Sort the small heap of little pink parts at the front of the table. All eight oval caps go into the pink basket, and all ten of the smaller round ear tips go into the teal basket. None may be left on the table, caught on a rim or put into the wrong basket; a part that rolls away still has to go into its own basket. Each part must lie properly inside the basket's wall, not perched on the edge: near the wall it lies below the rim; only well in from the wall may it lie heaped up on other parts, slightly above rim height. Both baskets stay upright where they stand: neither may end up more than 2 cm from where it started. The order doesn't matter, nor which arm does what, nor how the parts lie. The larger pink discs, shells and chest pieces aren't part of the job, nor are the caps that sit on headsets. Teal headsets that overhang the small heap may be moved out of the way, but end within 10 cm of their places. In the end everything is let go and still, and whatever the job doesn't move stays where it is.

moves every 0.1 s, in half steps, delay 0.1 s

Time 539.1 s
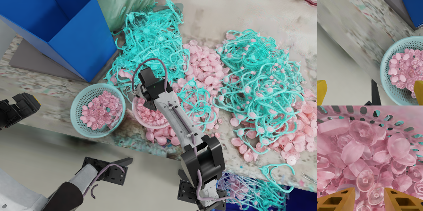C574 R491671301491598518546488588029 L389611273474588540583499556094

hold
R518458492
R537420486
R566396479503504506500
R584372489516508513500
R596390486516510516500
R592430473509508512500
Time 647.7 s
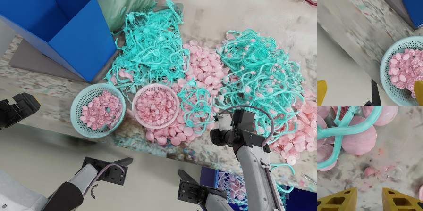C574 R564673263501598518600497507025 L389611273474588540583499556094

R499530490
R499528490496504503500
R498526492496504503500
R498524492496504503500
R499524490498504504500
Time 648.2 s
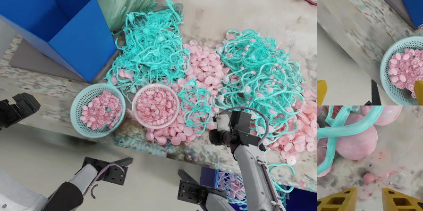C574 R564678262502598518600497507025 L389611273474588540583499556094

R499522490
R499516490
R498512492
R498508495
R498506495
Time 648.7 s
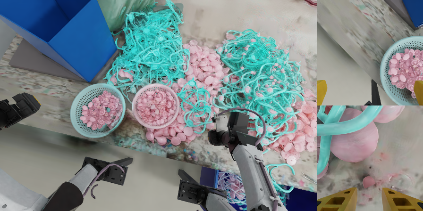C574 R564680262502598518600497507025 L389611273474588540583499556094

R497506494
R497504494
R498504495
hold
hold
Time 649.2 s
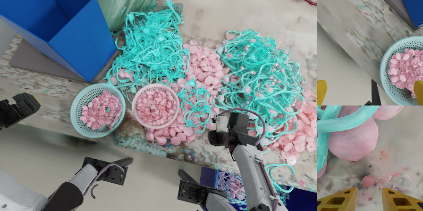C574 R565681261501599517600497506025 L389611273474588540583499556094

hold
hold
hold
R496512500496500503500
R494524499493500505500
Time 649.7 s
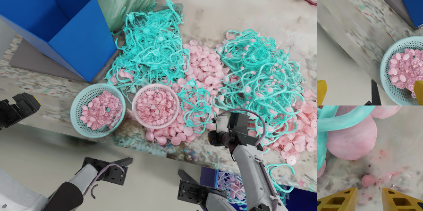C574 R565681261501599516600498505025 L389611273474588540583499556094

R494530503493500505500
R496528507495498504500
R498518508
R498512508
R497508505
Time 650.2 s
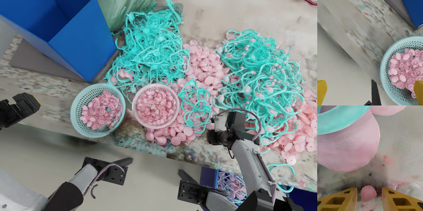C574 R564686261500599513600500505025 L389611273474588540583499556094

R497508505
R497508505499498502484
R497508505499498502484
R495508502498498504492
R496508500498498504495
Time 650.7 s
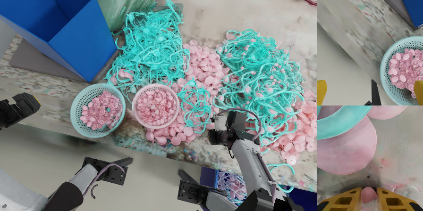C574 R565686262500599514600499505014 L389611273474588540583499556094

R495508502498498504495
R496508500498498504495
R500472509512498500504
R504434518524500493500
R505388516524500493500
R504356514518498496500
